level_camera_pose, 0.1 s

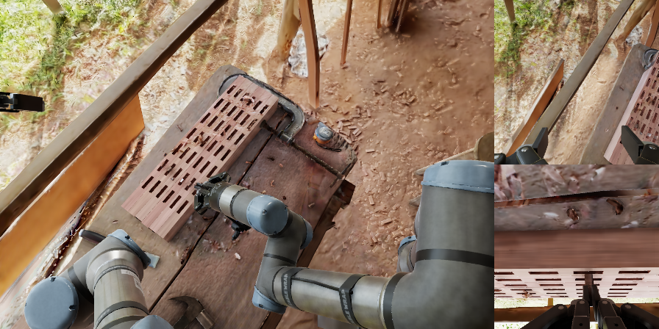R -115 891 288, -57 71 42, -59 0 -80, 8. L -443 591 362, 4 89 45, 100 -2 -5, 88. Camera 1004, 2 93 37, 100 -2 0
R471723322443571542441500420008 L389648341504589545600498495088

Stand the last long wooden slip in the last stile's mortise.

R471724322443571542441500419000
